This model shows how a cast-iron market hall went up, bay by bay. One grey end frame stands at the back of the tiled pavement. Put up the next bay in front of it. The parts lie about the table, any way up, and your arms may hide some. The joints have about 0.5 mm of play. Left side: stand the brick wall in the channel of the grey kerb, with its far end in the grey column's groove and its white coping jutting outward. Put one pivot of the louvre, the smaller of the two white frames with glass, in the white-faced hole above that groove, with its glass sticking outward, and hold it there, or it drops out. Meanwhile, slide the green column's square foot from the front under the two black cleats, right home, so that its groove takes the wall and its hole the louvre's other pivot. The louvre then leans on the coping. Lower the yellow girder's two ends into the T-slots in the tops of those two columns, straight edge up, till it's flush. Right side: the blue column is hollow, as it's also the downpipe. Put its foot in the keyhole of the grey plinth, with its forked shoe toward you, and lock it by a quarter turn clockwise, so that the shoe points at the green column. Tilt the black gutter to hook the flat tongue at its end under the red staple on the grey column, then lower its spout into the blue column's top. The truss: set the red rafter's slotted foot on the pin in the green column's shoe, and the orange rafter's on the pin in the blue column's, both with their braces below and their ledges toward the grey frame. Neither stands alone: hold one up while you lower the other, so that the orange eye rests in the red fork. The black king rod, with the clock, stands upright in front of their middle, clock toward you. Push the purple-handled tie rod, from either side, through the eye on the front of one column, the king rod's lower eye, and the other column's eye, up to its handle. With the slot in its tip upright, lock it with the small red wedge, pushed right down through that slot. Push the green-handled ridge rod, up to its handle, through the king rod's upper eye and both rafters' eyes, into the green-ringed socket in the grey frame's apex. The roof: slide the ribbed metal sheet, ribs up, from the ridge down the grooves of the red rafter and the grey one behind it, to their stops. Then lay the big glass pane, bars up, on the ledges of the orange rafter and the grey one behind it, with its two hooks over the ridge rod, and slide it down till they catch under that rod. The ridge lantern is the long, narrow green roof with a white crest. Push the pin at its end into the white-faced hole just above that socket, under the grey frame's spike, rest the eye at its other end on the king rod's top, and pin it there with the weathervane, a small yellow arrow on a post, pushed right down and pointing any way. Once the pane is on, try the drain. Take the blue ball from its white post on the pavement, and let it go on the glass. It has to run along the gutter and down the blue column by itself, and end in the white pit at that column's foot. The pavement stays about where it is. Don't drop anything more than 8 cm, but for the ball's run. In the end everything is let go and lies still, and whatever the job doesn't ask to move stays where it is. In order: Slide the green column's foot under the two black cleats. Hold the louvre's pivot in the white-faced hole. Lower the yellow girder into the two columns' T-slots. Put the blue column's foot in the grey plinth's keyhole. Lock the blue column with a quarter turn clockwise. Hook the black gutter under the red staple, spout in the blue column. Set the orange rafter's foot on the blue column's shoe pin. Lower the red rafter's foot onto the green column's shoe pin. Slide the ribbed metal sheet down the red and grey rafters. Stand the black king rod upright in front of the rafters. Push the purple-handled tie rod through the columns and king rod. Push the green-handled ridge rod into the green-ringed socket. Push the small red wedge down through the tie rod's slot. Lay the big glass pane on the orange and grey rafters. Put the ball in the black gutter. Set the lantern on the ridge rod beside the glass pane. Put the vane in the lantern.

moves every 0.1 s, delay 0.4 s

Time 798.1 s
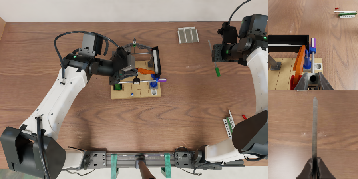C571 R581647337492588547600506506005 L502640313586550507509499400012

R484489468500499501496
R482490463500498502496
R479487457500497502496
R485487467
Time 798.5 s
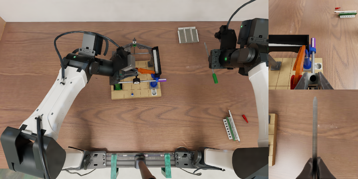C571 R573638327490586550599507509005 L502640313586550507509499400012

R486490467501499501496
R485495462500498502496
R482494454500498502496
R488494465
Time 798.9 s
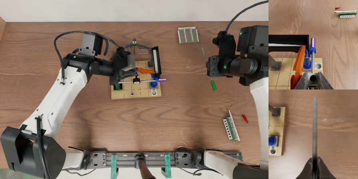C571 R568633317488585551599507512005 L502640313586550507509499400012

R482498470500499504496
R475505471497499507496
R473508471496498508496
R469507476495500510496
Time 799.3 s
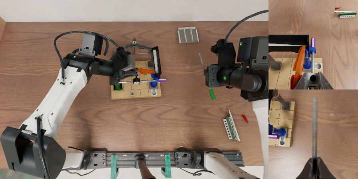C571 R562629307485584553598508515005 L502640313586550507509499400012

R464510480493500512496
R458513482491501514496
R471511486493502511496
R471509486493502512496
